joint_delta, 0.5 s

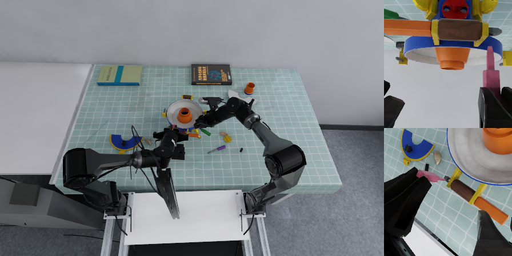R joints 23 89 -68 38 56 -15, 285 -54 210, 12 59 -80, 41 -76 -50, 24. L joints -73 83 -49 73 55 71, 272 57 205, 86 -10 -50, 10 99 -2, 13. Camera -194 -8 968, 52 -2 -85, -1 -100 2

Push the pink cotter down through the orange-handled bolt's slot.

R501501499506509495501 L499507503504500497487
